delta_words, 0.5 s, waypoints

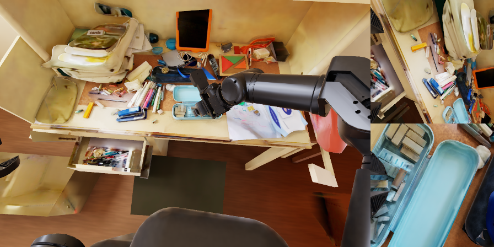R 65 685 364, -17 94 29, 87 0 49, 24. L -510 513 150, 48 59 66, 83 -4 -56, 94. Camera 714, 0 91 41, 100 0 0

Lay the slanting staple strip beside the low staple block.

R down 3 away 2 tipaway 0 close 1
